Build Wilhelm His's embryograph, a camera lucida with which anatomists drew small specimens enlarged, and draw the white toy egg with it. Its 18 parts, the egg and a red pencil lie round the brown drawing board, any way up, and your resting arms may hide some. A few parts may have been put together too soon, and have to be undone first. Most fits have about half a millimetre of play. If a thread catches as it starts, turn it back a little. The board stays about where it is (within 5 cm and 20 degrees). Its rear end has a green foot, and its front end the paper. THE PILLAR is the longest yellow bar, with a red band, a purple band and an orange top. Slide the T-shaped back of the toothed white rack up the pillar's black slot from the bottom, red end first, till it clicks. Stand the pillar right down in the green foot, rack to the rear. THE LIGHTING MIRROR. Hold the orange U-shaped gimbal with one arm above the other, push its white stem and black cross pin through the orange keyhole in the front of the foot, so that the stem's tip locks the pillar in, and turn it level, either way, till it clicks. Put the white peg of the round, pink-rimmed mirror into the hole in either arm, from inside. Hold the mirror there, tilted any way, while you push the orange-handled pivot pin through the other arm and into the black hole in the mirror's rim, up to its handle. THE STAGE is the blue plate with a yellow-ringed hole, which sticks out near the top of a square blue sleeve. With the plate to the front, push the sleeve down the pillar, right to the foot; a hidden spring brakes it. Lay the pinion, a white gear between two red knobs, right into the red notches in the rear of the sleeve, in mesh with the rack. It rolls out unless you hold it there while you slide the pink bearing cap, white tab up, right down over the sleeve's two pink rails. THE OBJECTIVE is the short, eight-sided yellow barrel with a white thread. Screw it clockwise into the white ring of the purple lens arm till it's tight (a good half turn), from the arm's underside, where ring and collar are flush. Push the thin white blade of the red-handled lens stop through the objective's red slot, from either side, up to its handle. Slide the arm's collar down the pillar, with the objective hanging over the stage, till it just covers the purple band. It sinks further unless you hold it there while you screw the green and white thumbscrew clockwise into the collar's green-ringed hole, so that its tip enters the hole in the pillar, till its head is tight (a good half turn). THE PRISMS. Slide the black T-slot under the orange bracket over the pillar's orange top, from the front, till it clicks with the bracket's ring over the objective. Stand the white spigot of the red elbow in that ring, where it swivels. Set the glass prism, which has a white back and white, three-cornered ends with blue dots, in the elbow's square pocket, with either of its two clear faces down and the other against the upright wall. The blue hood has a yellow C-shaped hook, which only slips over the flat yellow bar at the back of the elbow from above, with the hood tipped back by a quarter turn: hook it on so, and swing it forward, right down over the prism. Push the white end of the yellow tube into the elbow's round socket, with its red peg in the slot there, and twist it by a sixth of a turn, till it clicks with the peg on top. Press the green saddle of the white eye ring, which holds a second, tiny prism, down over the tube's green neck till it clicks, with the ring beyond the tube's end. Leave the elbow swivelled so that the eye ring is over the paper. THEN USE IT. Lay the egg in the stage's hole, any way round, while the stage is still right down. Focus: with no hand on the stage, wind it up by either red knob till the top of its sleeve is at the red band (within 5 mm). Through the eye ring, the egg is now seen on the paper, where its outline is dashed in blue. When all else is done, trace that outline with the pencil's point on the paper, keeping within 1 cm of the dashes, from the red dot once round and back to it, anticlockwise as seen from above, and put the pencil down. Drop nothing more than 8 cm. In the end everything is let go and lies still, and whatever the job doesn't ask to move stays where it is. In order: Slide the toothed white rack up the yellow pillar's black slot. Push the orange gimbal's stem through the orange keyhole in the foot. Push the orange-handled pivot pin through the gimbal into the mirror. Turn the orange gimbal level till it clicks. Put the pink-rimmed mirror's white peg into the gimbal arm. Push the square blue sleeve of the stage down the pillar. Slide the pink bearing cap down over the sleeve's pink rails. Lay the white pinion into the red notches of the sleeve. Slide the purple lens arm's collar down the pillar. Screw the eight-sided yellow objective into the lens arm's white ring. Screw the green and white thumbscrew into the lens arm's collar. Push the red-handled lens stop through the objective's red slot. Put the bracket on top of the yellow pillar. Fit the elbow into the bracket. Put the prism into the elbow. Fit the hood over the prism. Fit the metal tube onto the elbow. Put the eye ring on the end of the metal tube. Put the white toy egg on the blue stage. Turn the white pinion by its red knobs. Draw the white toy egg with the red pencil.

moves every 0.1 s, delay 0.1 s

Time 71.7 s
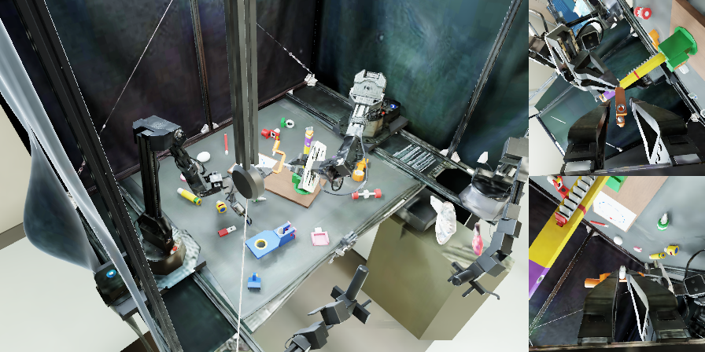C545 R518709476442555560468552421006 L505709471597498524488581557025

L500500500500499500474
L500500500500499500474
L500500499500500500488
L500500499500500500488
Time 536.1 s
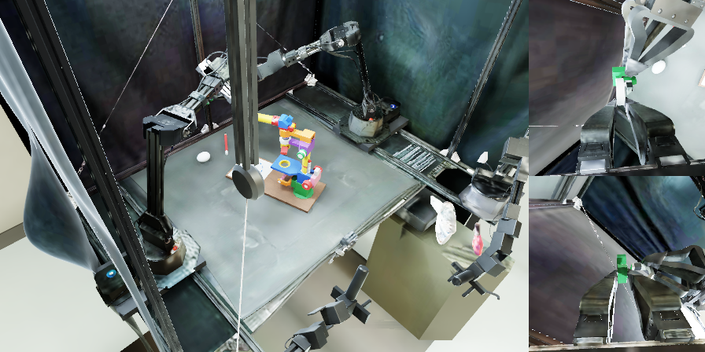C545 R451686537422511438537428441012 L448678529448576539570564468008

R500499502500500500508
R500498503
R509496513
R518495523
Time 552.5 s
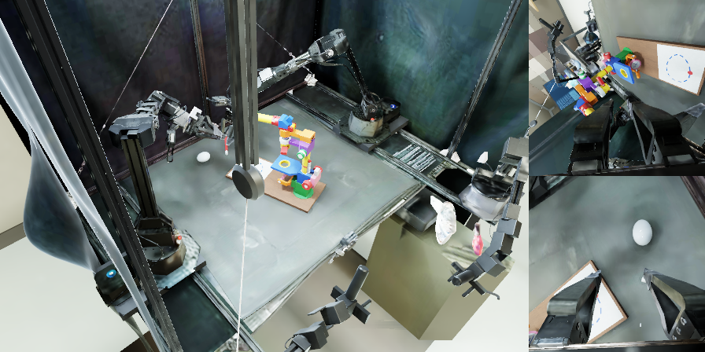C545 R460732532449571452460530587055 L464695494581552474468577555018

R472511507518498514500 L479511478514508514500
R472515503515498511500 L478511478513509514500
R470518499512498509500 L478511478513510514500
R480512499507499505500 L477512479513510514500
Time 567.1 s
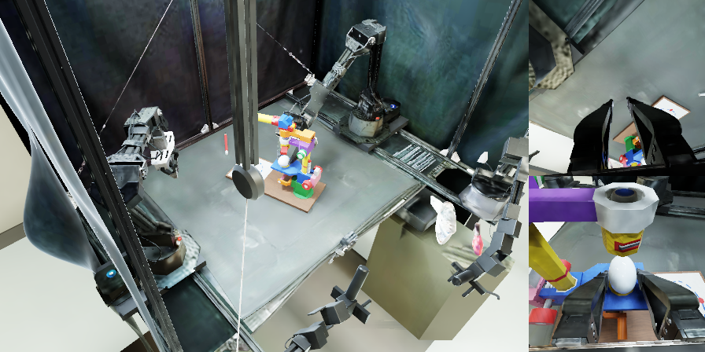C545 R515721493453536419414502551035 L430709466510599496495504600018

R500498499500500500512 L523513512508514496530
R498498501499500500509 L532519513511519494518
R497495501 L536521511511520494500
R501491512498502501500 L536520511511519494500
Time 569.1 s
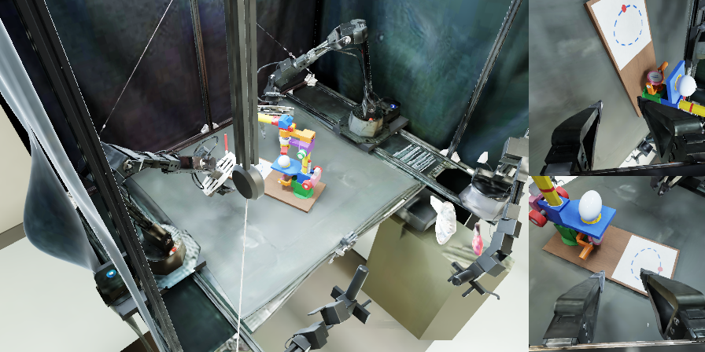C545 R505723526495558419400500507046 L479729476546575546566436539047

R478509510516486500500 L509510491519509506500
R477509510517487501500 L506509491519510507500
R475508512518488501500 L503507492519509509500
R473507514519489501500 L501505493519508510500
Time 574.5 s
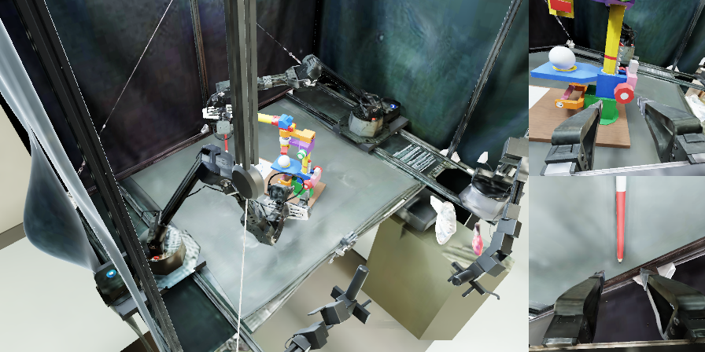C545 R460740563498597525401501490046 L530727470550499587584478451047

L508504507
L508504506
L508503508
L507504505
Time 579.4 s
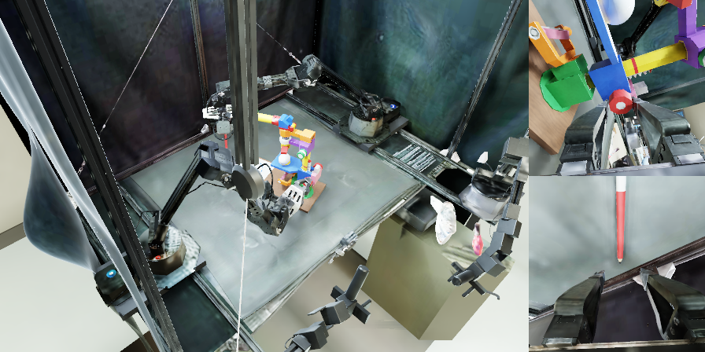C545 R460740563498597525401501490046 L535725475550501586520403490030

L497497500490501482490
L497497501490500482490
L497496500489500482490
L497496500489500482490
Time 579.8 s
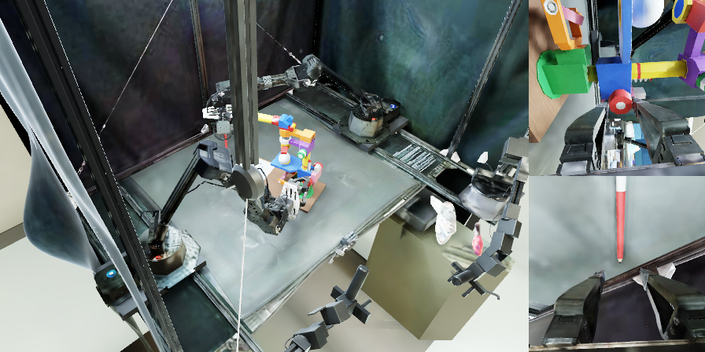C545 R460740563498597525401501490046 L535724475551501586496400504030

L497497501489500482490
L497497500489500482490
L497497500489500482490
L497497501490500482490
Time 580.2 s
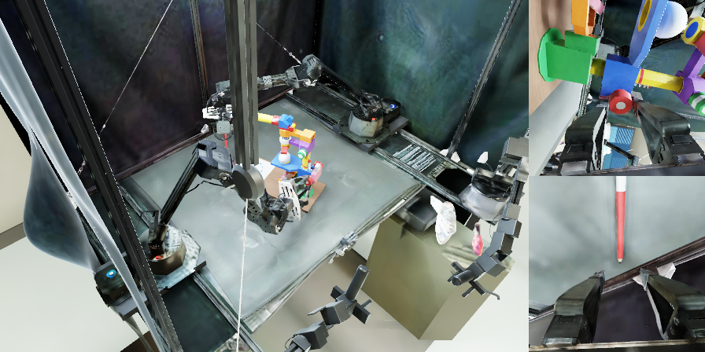C545 R460740563498597525401501490046 L536723475551502586473406518030

L497497500489500482490
L497497501489500482490
L497497501489500482490
L497497501489500482490
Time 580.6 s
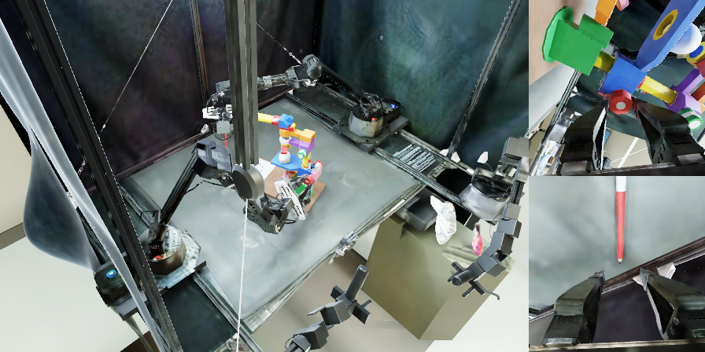C545 R460740563498597525401501490046 L536722475552502586452418531030

L497497501489500482490
L497497500489500482490
L497499501493500489490
L497499500497500495490
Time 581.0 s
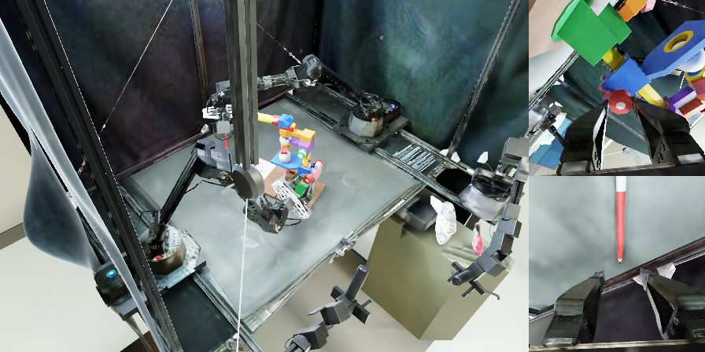C545 R460740563498597525401501490046 L536721475552502585435436541030

L497500500
L498499500
L497500500
L497500500
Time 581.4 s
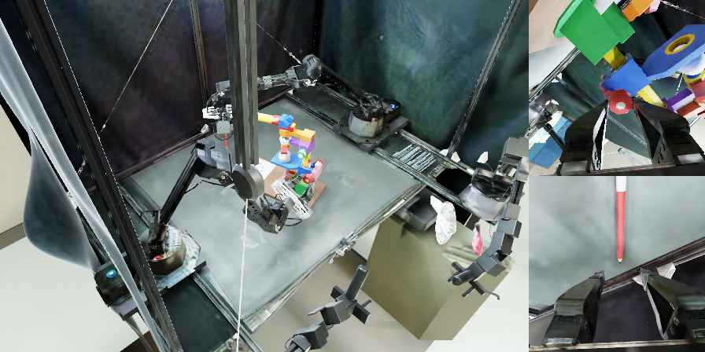C545 R460740563498597525401500490046 L536721475552502585434438542030

L497500500
L498500500
L498499501
hold
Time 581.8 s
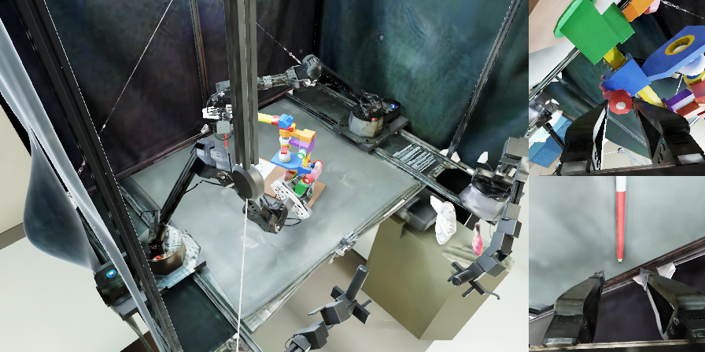C545 R460740563498597525401500490046 L535720474552502585434438542030

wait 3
R499508502500500501483 L498503501500500500514
R497518504500501502483 L498505501500500500509
R499521505500501501491 L500505499500500501507
R502521507 L503504495501502501500
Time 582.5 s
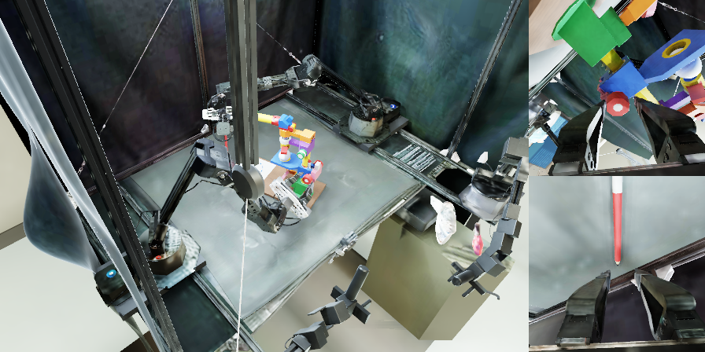C545 R459742563496597525401498489030 L534721475552502586433439542038

R504522507 L498503481
R504522507 L493502468501503501500
R504523506501501497500 L489502460500503501500
R505523506501501497500 L488500460500503500500
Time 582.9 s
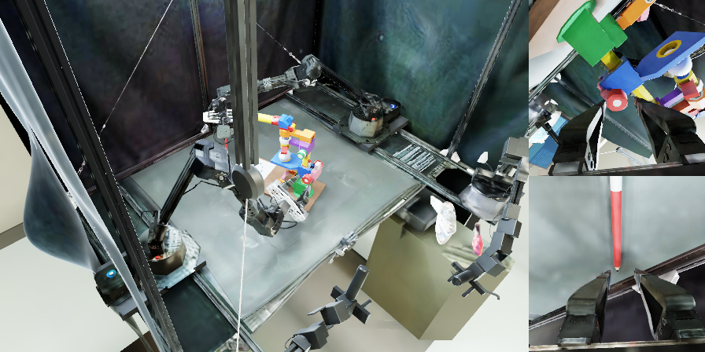C545 R458747564495597525401497490029 L531721471551501586433438541038

R505518504501500497500 L485502467500502501500
R504512504 L483504474500501502500
R504509503 L485502493502502510500
R504508503 L488501509505505517500
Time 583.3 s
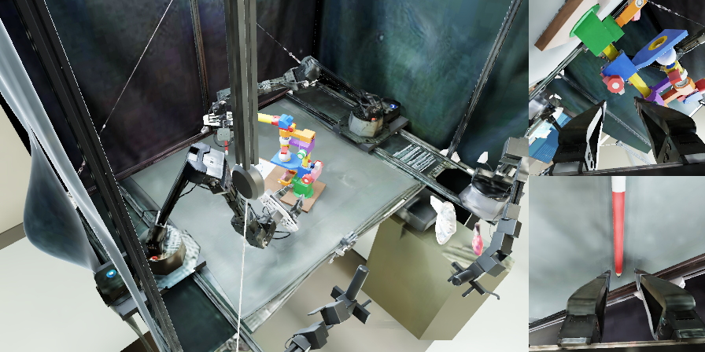C545 R458750565496597525401498490029 L525720462552502585434437542038

R504508503 L490499516507507520500
R504508503 L491500516508508520500
R503506502 L493500510509509520500
R502504501 L494502507509510520500
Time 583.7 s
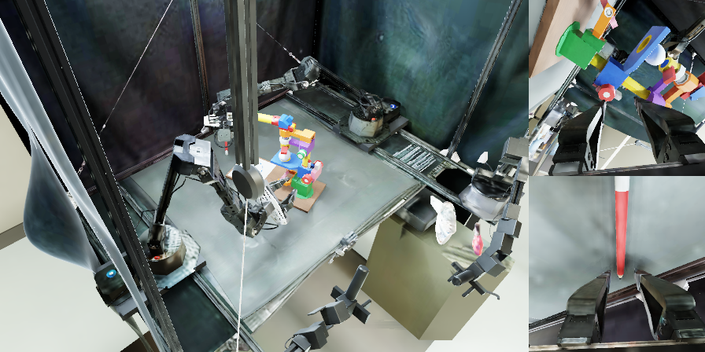C545 R459751566497597525401499490029 L521719467556507582452422539038

R502502500 L494502507509510520500
L493504507510510521500
L492505506510510521500
L493506505510510520500
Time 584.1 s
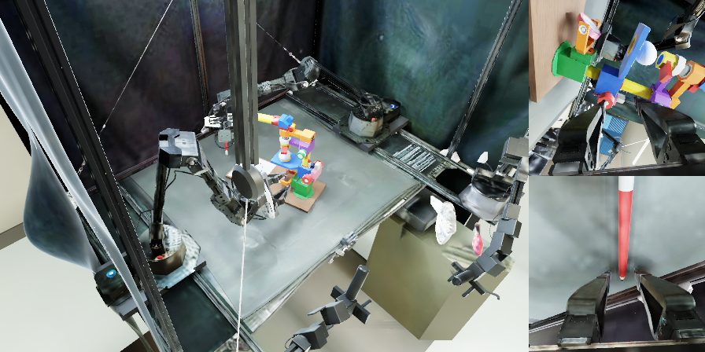C545 R460752566498597526401500490029 L517718471563511577475409533038

L493507504510510520500
L492507503510510520500
L491509503511510520500
L491510503511510520500
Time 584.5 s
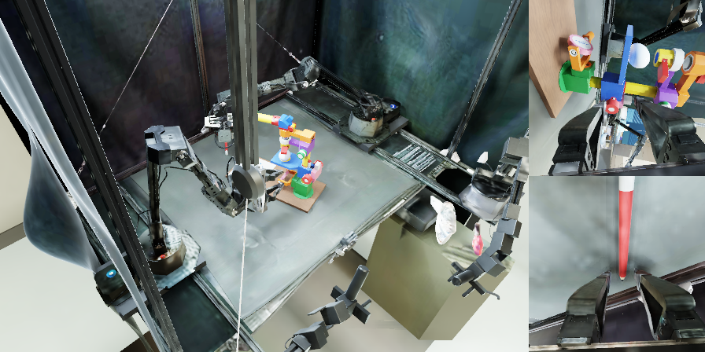C545 R460752566498597526401500490029 L514718474567516572499403522038

L491511503511510521500
L491510503511510520500
L491511503511510520500
L490511504511509520500
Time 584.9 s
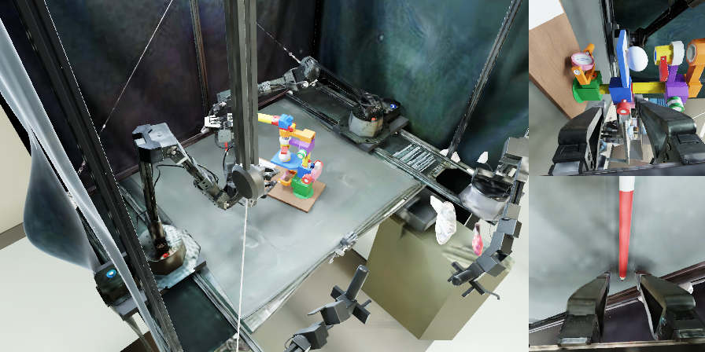C545 R460752566498597526401500490029 L510719476570521568522403508038

L489512504511509520500
L489512504511509520500
L489513505511510520500
L488513505511509521500
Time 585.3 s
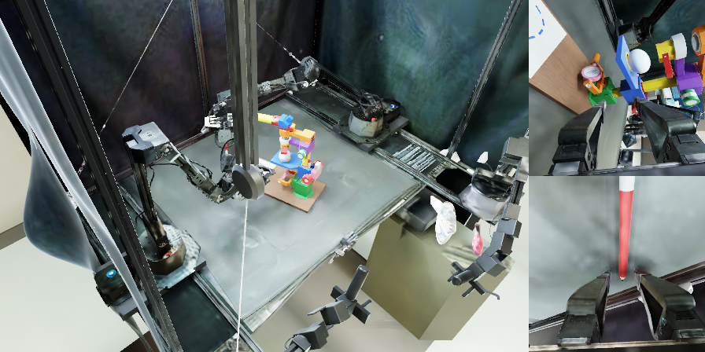C545 R460752566498597526401500490029 L505721478571528564543410491038

L487513506511509521500
L487513506510509520500
L485514507510509520500
L485513508510509520500
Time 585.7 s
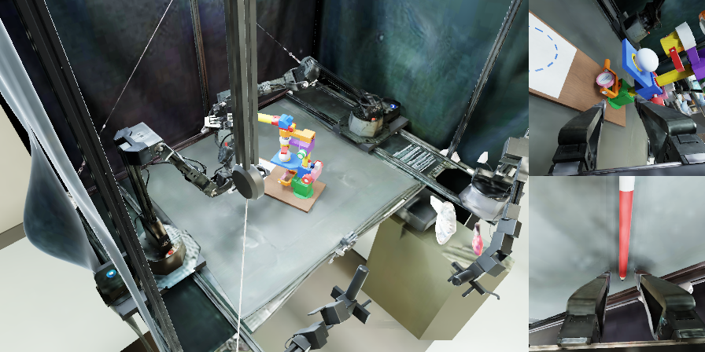C545 R460752566498597526401500490029 L500724481570535562560424475038

L491510505507506514500
L493509504506505512500
L494508504506506512500
L493508506506505511500
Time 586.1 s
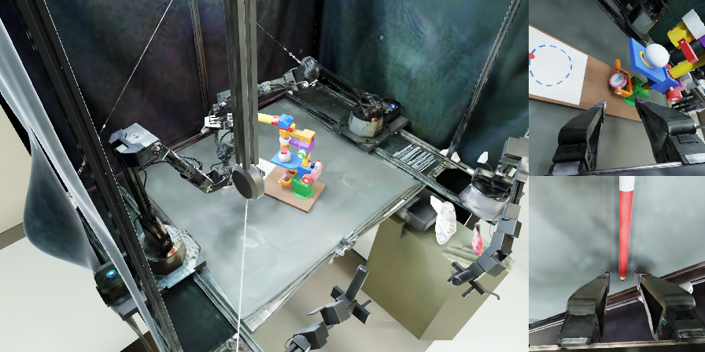C545 R460752566498597526401500490029 L495725483568540561569438464038

L494507506505504510500
L496506505505505509500
L497505505505506510500
L497504506506506510500
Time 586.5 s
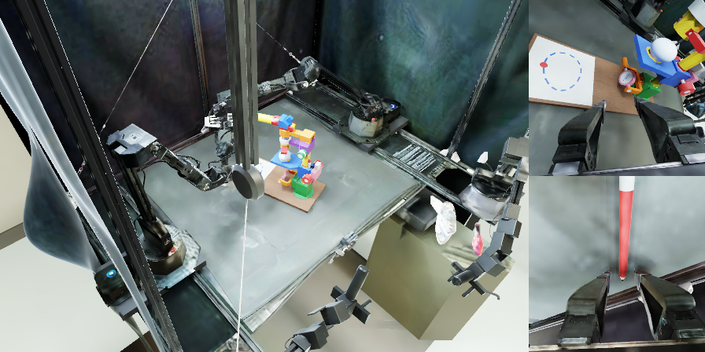C545 R460752566498597526401500490029 L492727485567544561574448457038

L498503506506506510500
L501502506504504506500
L503501505502502503500
L505501504
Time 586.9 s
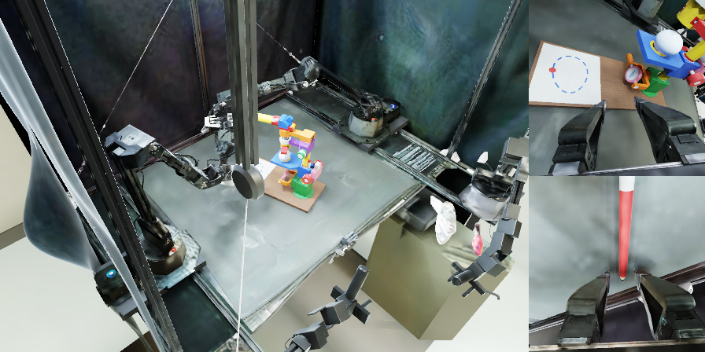C545 R460752566498597526401500490029 L489728486565546560576456451038

L505500503
L505501503
L505501503
L504502502
